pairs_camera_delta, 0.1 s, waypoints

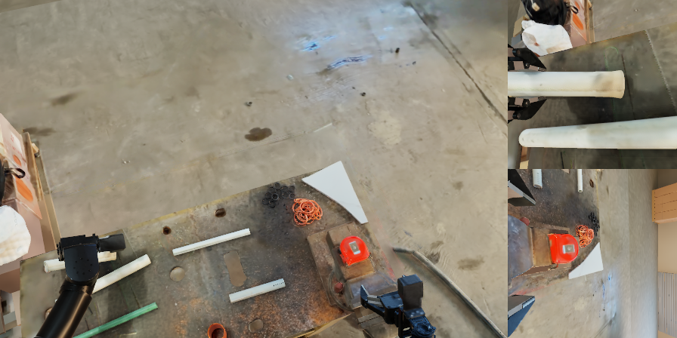R 334 296 1087, -18 -42 89, 98 -19 11, 107. L -552 284 1272, -40 39 83, 27 92 -30, 33. Camera 1337, 0 -49 -87

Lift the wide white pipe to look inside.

L: position x=-8 y=+9 z=+10 rotation rx=+2.8 ry=+6.1 rz=-3.4 grip=-11
